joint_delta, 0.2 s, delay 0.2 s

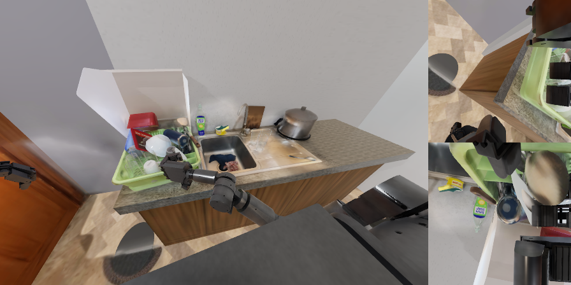R joints -86 118 -148 97 -15 -43 91, 525 3 160, 86 -44 -25, -50 -79 -34, 25, tips -59 -73 131, -64 -104 127, -39 -120 126, -6 -90 63. L joints -138 -5 -49 63 -1 82 94, 437 532 253, 3 -27 -96, 83 -53 18, 68, tips -58 74 135, -70 147 128, -49 176 130, -11 105 32. Torso joints 64. Base. Head -18 36. Camera 51 -15 600, 77 -25 -58, -31 -95 0

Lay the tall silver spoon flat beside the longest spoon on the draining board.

R504516499493480477507495t500497497i502505496m502504497r500500500 L500500500500500500500501t500501500i500499500r500500500 B500500500
